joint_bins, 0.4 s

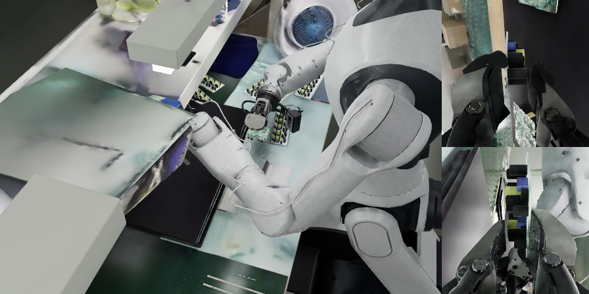R joints -65 -43 37 -91 -137 20 -52, 303 -24 161, 0 100 0, 1 0 100, 17. L joints 53 -76 -46 -78 130 -27 -30, 597 71 119, 81 -22 -54, -55 2 -83, 16. Camera 90 878 1044, 23 -66 -72, -94 -33 0

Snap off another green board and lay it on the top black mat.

128 128 128 128 128 128 128 0 120 104 130 161 138 139 107 0
